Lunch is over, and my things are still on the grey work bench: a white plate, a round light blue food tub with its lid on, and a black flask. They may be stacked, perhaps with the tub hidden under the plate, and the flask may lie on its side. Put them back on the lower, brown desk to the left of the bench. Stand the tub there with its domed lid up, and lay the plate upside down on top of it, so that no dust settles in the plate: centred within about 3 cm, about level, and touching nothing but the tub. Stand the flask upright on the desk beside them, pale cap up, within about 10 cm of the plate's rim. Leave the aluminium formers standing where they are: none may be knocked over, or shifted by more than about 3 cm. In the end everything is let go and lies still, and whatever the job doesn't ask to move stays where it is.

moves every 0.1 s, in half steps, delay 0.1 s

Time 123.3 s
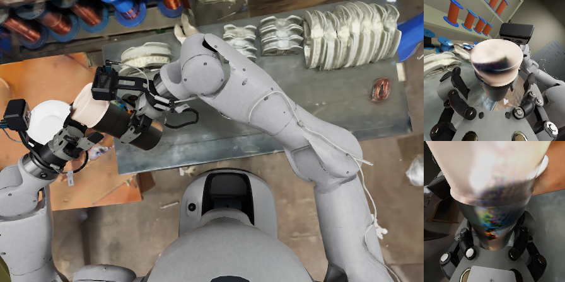C586 R436628259419538456481554582096e550618243 L431615266575501567552437443120e382631147

L510500505
L510498505
L508498503
L508500503
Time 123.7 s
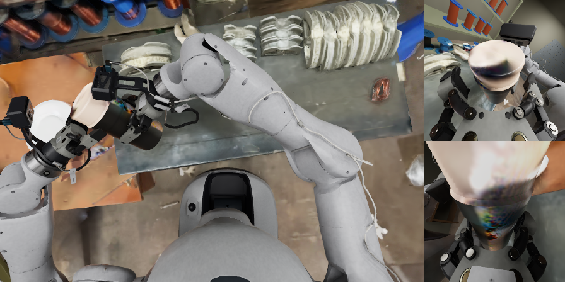C586 R436628259419538456481554582096e550618243 L432615268575501567552437443120e381630148

L508500505
L508500505
L508498503
L504500502500500500460
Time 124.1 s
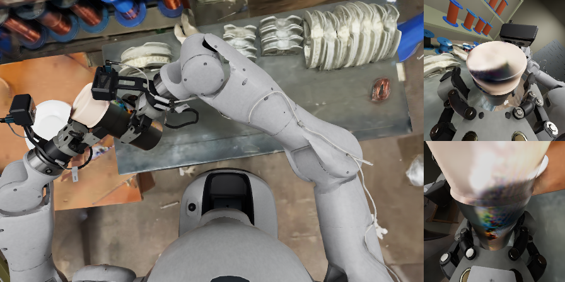C586 R436628259419538456481554582096e550618243 L433615269575501566552437443120e381630149

L504500500502500500460
L502498500502500500460
L502500500500500500460
L502500500500500500460
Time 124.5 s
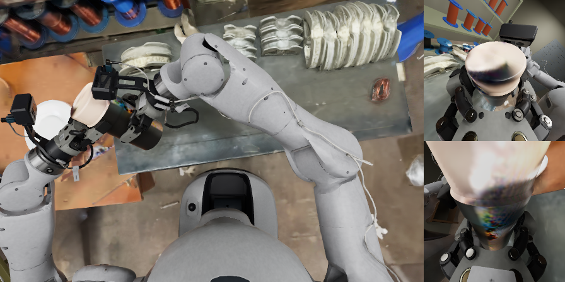C586 R436628259419538456481554582096e550618243 L434615269575501567552437442096e381630150

L502500500500500500460
hold
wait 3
R500500498500498500526
R500500498500498500526
